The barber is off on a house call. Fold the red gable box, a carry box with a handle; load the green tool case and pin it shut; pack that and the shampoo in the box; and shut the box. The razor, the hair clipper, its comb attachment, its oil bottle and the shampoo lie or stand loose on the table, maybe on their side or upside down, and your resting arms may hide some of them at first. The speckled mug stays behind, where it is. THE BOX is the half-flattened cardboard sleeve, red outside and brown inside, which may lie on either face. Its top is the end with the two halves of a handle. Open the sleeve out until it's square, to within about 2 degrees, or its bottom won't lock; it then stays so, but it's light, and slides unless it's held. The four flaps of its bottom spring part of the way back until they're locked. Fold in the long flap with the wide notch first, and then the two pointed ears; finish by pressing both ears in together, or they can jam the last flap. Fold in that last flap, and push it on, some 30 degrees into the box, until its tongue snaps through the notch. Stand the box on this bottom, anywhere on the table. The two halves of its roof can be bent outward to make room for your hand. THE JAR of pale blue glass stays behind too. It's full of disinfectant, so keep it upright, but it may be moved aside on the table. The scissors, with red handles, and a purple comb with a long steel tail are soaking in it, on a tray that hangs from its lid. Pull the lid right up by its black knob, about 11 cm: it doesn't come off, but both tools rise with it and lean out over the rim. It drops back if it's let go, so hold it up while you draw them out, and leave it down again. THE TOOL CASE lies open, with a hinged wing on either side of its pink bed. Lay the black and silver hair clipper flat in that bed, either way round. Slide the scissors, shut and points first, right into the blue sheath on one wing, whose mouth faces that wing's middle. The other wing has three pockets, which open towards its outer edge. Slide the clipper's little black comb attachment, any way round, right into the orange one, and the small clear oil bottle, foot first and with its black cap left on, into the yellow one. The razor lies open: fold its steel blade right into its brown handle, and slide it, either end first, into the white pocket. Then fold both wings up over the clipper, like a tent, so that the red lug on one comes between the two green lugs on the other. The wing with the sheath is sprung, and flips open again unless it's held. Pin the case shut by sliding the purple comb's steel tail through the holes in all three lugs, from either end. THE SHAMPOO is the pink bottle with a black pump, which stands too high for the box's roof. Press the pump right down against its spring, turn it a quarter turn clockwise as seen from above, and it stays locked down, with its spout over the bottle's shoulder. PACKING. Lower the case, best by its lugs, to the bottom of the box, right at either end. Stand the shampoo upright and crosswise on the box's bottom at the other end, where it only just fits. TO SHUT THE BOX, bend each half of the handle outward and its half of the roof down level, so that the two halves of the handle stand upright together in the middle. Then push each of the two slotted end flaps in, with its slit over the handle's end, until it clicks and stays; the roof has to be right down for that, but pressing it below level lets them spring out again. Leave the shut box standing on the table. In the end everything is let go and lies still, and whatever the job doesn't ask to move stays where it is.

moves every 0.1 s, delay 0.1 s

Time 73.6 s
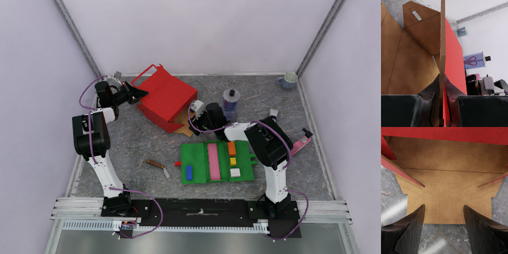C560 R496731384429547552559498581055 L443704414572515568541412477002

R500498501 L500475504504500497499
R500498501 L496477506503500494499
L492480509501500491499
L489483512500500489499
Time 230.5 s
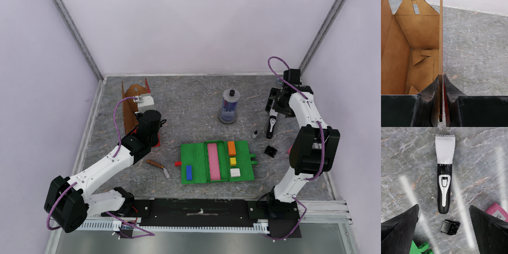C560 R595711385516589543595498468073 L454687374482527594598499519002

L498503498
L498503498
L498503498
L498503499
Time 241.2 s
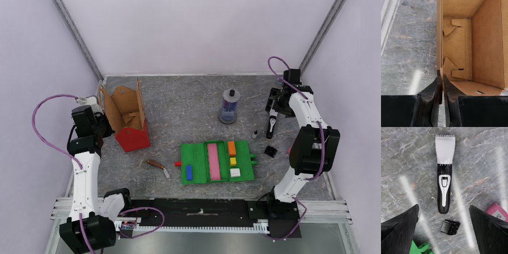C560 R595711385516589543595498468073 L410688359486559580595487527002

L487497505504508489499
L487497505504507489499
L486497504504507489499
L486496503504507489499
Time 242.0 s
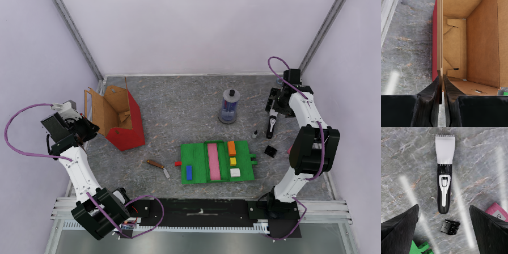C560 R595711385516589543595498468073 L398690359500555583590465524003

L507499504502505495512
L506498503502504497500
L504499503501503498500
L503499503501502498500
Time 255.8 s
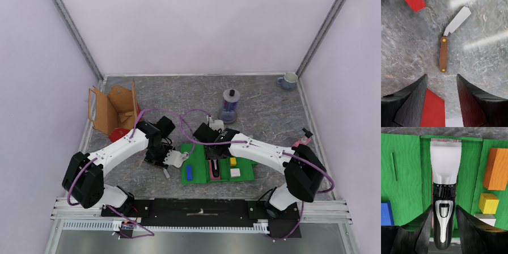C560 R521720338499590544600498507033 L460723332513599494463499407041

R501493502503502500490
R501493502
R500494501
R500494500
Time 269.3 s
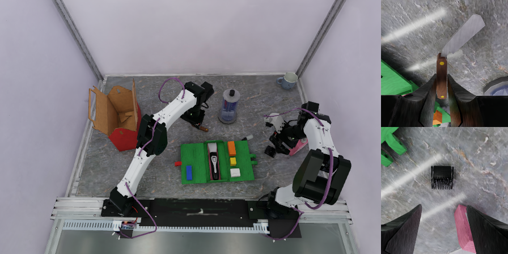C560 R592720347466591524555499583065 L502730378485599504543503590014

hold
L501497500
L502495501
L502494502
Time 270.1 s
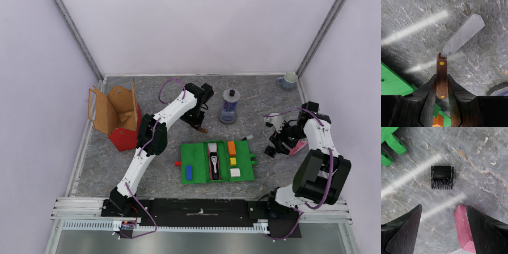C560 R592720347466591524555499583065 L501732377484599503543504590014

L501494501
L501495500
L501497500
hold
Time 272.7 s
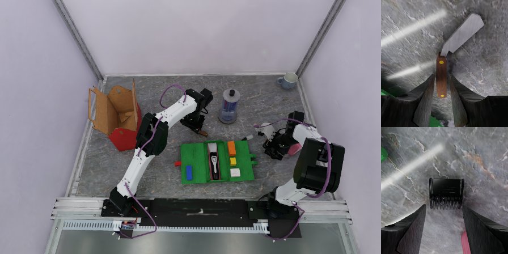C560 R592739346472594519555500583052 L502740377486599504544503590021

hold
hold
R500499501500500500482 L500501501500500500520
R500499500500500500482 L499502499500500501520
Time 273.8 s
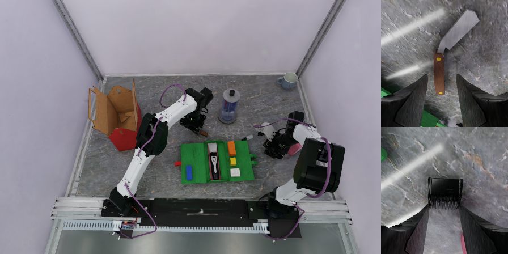C560 R592739346472594519555500583043 L502739378487599504544502590040

L499471500
L500469500
L498475498
L496487495498500502500
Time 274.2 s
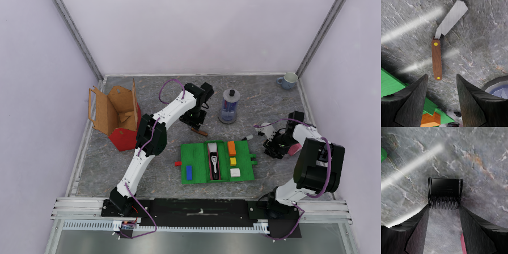C560 R592738347472594519555499583043 L503729379488599506544499590040

L496492496497500503500
L496496496497500503500
L498494498
L498495498
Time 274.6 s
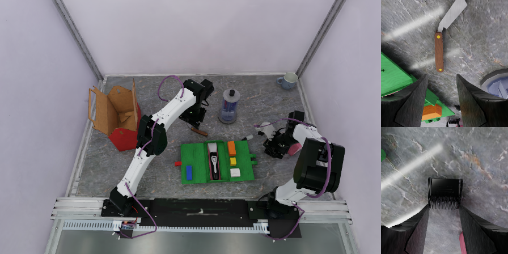C560 R592738347473594519555499583043 L503725378487599505544501590040

L498495498
L499496499
L498497498
L498500498
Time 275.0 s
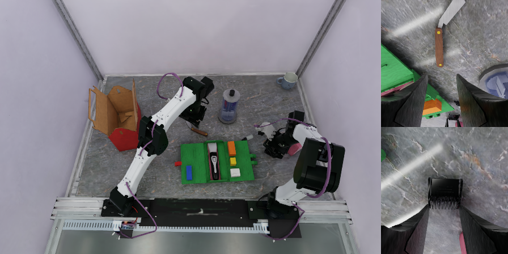C560 R592738347473594519555499583043 L503722378487599505544501590040

L498503498
L498505499
L499506499
L500506500
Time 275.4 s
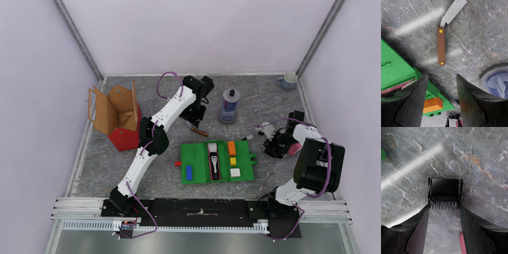C560 R592738347472594519555499583043 L502721378487599504544502590040

L500506501
L500505501
L500503501
hold
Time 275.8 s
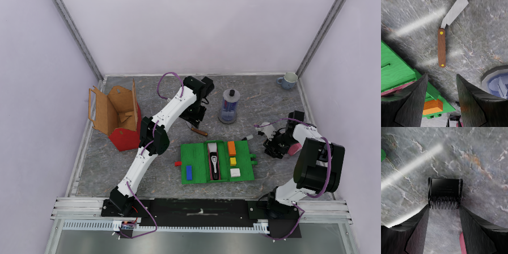C560 R592738347472594519555499583043 L502723378486599503544503590040

hold
hold
hold
hold
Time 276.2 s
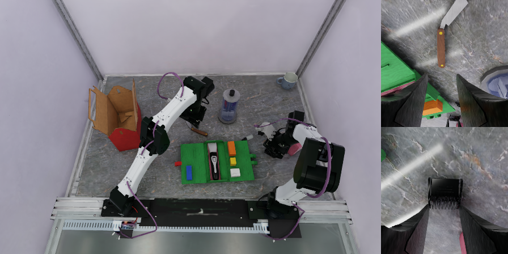C560 R592738347472594519555499583043 L502723378486599504544503590040

hold
R500485500 L495496496504507501500
R500471500 L490493492508514501500
R498460500500499500490 L486488489512521501494
R496454497501498500490 L492474496519526497494
R483457493500492500490 L498466505524528494493
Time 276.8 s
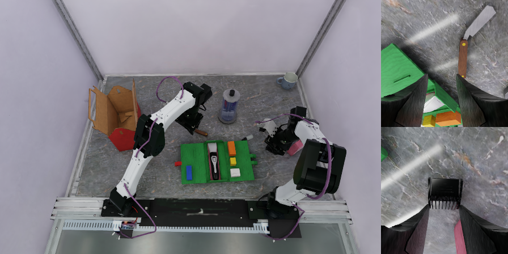C560 R592730350473594521555497584043 L496725370480598504555508583035

R473462491498487501490 L498472505524529495500
R462473491497480501490 L496479504522529497495
R458482492497477500490 L494483503521529498500
R457492492498475500490 L494482503521529498494
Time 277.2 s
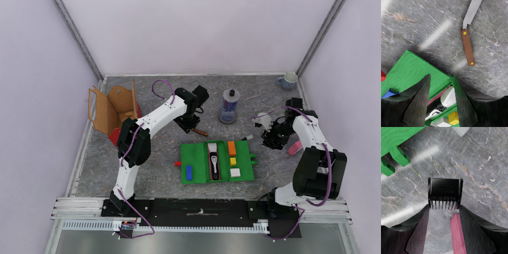C560 R582720350470594516541498591043 L492719367486596523575495566030

R457499493498474500490 L494480503521529497500
R459507496499475500490 L495478503521529497495
R460514499499475500490 L496478503521529497500
R473514500500482501490 L501482506518522497500
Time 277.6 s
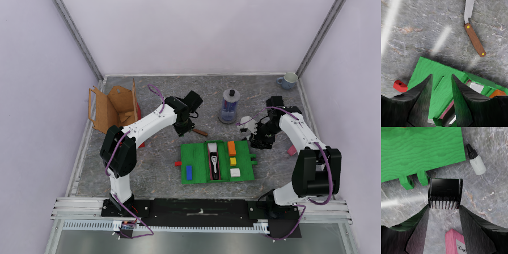C560 R568721349468594505516500599043 L487715364494593537589488544025

R475519502501483501490 L501484506517521498500
R475523504502483501490 L501485506517521498500
R474525503502483501490 L499488503515519498500
R481521499500487501490 L497483501517521498494
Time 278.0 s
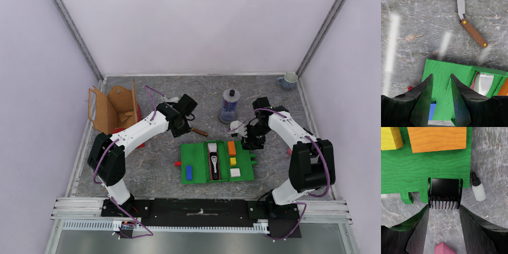C560 R560726350467595500499500600043 L485714362501589545596486525025

R493513498501493501490 L498479501519524497494
R500506498501497501490 L496480498520527497492
R501505497 L497479497520528497500
R502505495 L498478498520529496494
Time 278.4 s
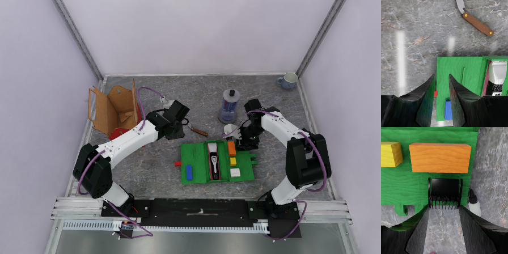C560 R557728351467595499494499600043 L481710358510584554599486503016

R502505495 L499479499519530496500
R501504495 L499480498519530496500
R500502497 L497480499519530497500
L498480498520530497500
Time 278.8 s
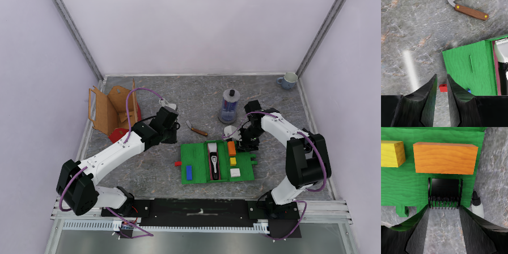C560 R558730350468595497492500600043 L477706354525577559596487476013

L498480497520531497500
L502483500516524496500
L503484501515523496500
L505485501515521496500
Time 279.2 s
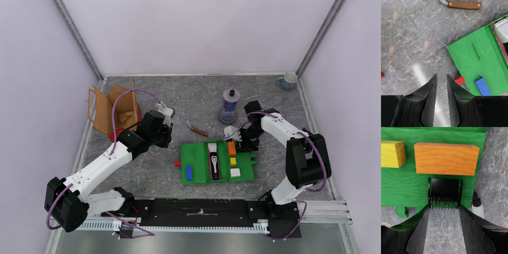C560 R557730350467594498492500600043 L474703351538571560589492454013

L503488499514521496500
L505488501513516496500
L506486503512515495500
L506488503512514495500
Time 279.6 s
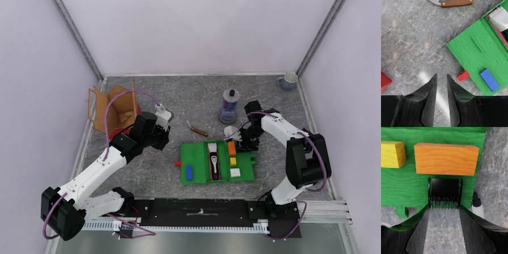C560 R557730350467594498492500600043 L472701349546568558581495442013

L504489502511514495500
L503488500512515495500
L505487501512515495500
L506490501510512496500
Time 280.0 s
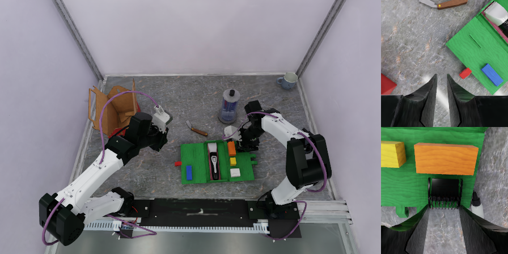C560 R557730350467594498492499600043 L471700348551564557575498434013

L507493503508509496500
L508494504507507496500
L507495504506505496500
L507495505506504495500
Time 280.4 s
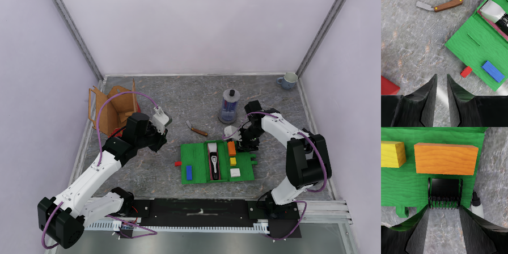C560 R557730350467594498492499600043 L471699347554563555572499431013

L506495505506503495500
L506494505506503495500
L506491507506502496500
L506490507505501497500
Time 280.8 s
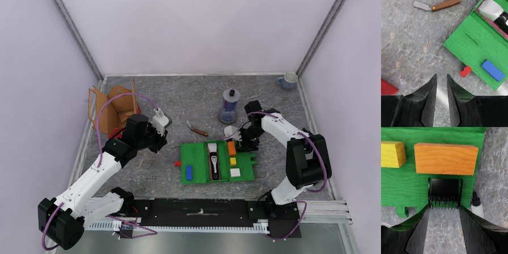C560 R557730350467594498492499600043 L472699347557561555570499429013

L504493506504500498500
L502496504
L501498502
hold
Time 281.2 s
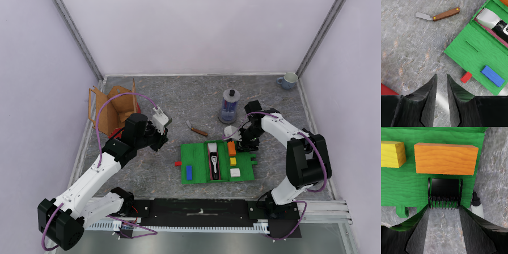C560 R557730350467594498492499600043 L473697349559558557570500428013

hold
L499502499
L499502499
L498502499
L498502500
L498502500
L499502499
L499501499
hold
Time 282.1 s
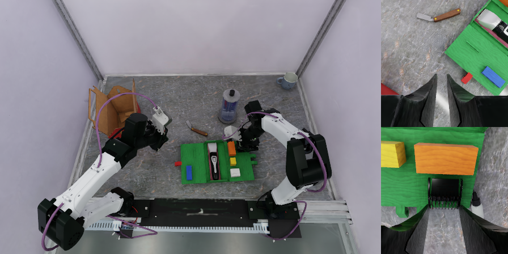C560 R557730350467594498492499600043 L472697349558558558570501429013

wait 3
R498503500
R496506501500501500490
R496506500
R497504501
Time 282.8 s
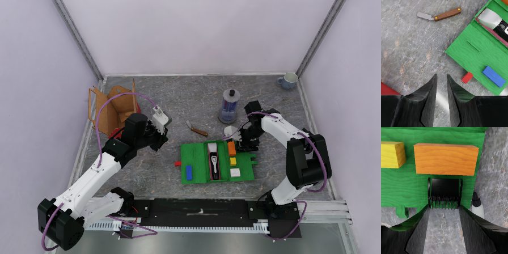C560 R557730350467594499493499600043 L472698349558558558570501429013

R498503501
R498502501
R496503500
R493503500
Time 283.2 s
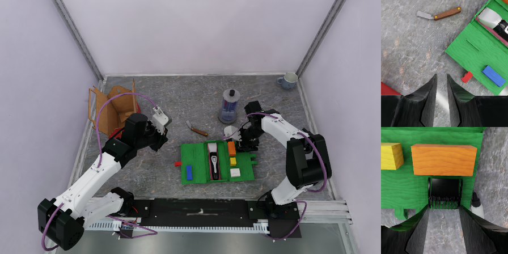C560 R557730350467594499494499600043 L472698349557558557570500429013

R491503499
R489503499
R489503499
R488503499
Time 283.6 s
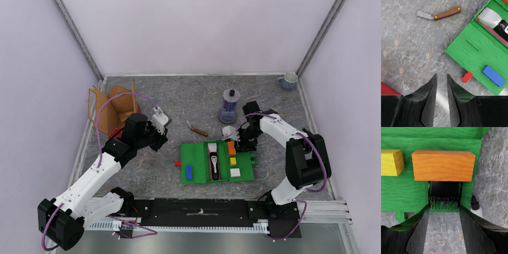C560 R555730350466594499494499600043 L472698349557558557570500429013

R488503499
R488503500
R490503501
R490503501
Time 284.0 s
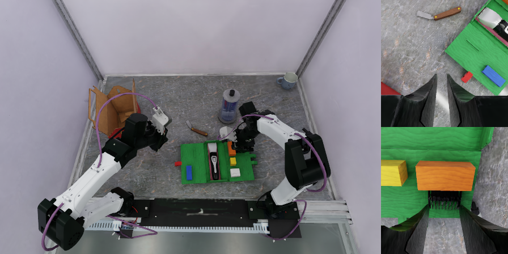C560 R552730349466594499494499600043 L472698349557558557570500429013

R490503502
R491503502
R493503503
R496502504
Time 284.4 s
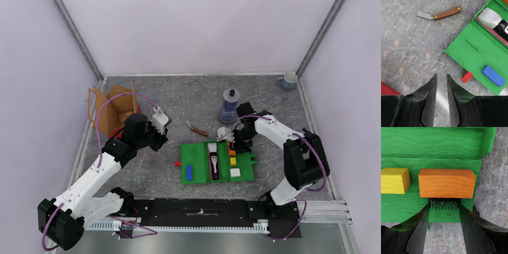C560 R550731348466594498494499600043 L472698349557558557570500429013

R497502504
R497502504
R497502504
R497501504
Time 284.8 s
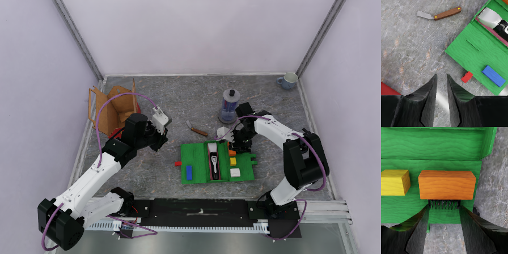C560 R549731348466594498494500600043 L472698349557558557570500429013

R498499505
R499497506
R501498504
R501499502
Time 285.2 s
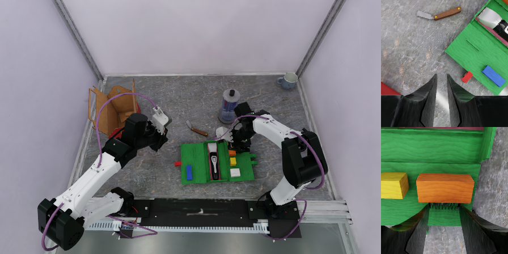C560 R549731349466594498494500600043 L472698349557558557570500429013

hold
hold
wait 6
R500500500500500500506
hold
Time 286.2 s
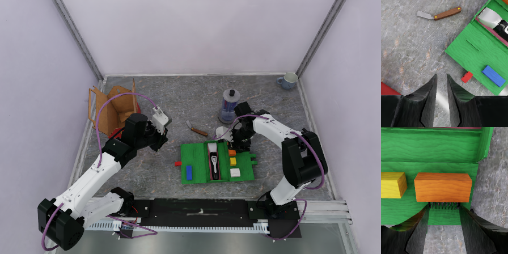C560 R549731350467594499494499600043 L472698349557558557570500429013

hold
hold
hold
R500500500500500500515
R500500500500500500515
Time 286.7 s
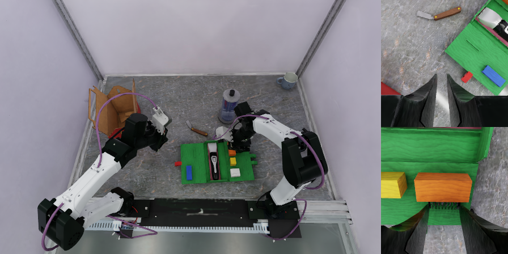C560 R549731350467594499494499600044 L472698349557558557570500429013

R500500500500500500512
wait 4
R500485500
R501470500
R503461499499503500500
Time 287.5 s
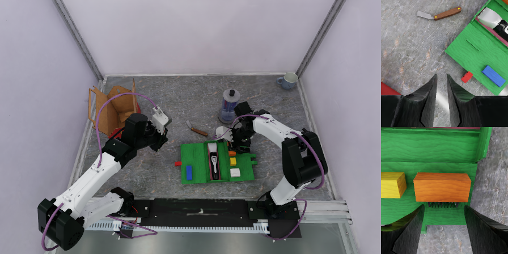C560 R548729351467594499494499600057 L472698349557558557570500429013

R506457495498506500500
R513466488496514499500
R518475484494520499500
R522483484493526499500
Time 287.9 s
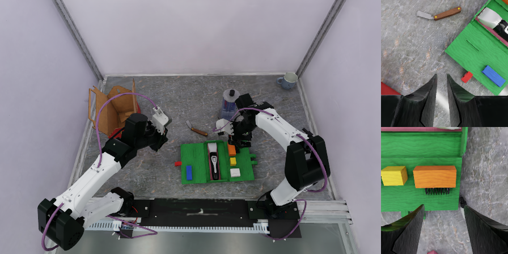C560 R549719351466594502501498600057 L472698349557558557570500429013

R522487486492529498500
R520489488493530498500
R518490489493530498500
R517490491493531499495
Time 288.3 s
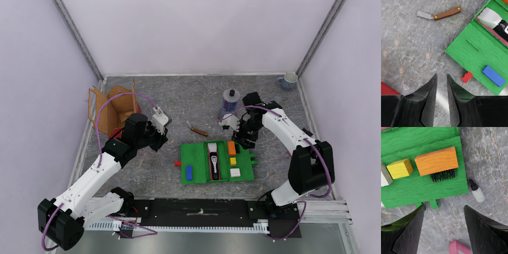C560 R555716349468595505527504596057 L472698349557558557570500429013

R517490492494531499495
R516491493494532499495
R514491495495531499500
R513492496495531499500
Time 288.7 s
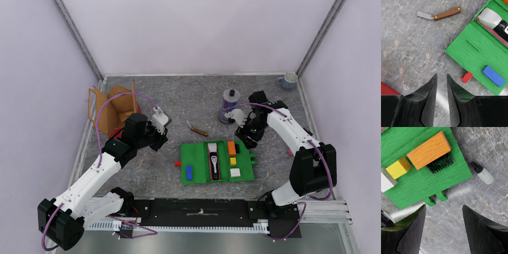C560 R559715348471595508554509584052 L472698349557558557570500429013

R512492497495531499500
R511493499495532498500
R510492501496532498500
R509493502496532498500
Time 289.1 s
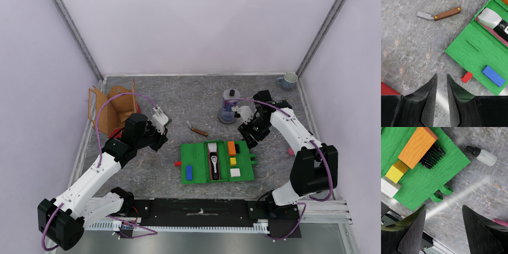C560 R562714348475596510575512565052 L472698349557558557570500429013

R510494503496532499500
R510496503495532499494
R509497504495532499495
R508498505495532498495
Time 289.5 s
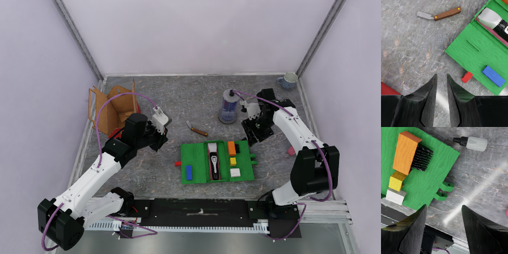C560 R564713349480597513590514541047 L472698349557558557570500429013

R507500505494532498500
R508502505493532498500
R508502506493532498500
R508502506494532498500
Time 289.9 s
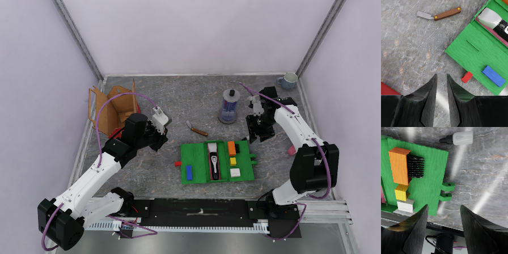C560 R565713351484598513598514513046 L472698349558558557570500429013

R507502506494532498500
R506502506494532498500
R506503507494532498500
R506504507494532497494
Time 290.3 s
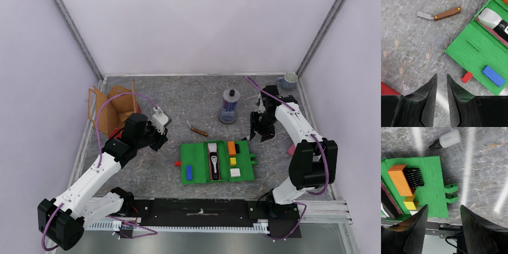C560 R566714354488599512598513485046 L472698349558558557570500429013

R506504507494532497494
R505505509494533497495
R504505510494533497500
R504507510493533497500
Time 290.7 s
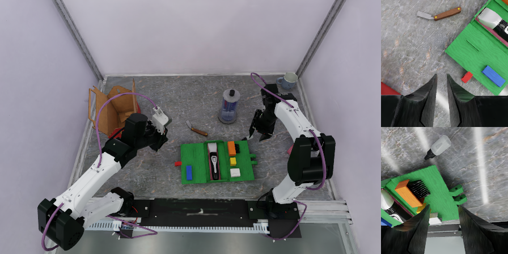C560 R566716357493599510590511457040 L472698349558558557570500429013

R503507510493533497500
R502508511493533497500
R502509512494533497500
R501509512494531497500
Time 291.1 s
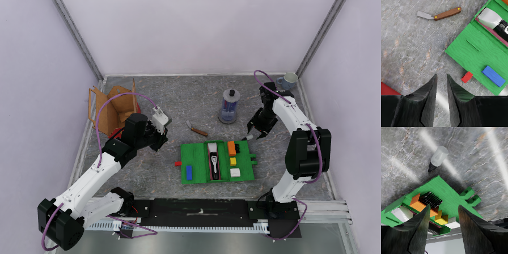C560 R566718361496600506574507433040 L472698349558558557570500429013

R501509511494529497500
R501507509495524497500
R501506506495520497500
R501505504496517497500
